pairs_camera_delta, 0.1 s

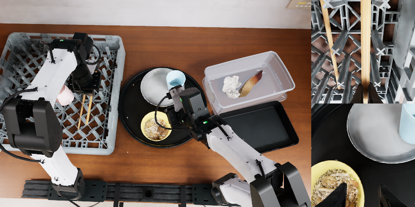R 56 25 867, -41 -17 89, 87 -37 33, 35. L -236 -38 867, 2 45 89, 100 3 -3, 6. Camera 912, -1 -40 -92

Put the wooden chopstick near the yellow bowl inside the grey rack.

R: position x=-5 y=+8 z=+6 rotation rx=-0.2 ry=-0.4 rz=-0.7 grip=-1 | L: position x=-5 y=+2 z=-1 rotation rx=+1.5 ry=-0.1 rz=+0.4 grip=-6
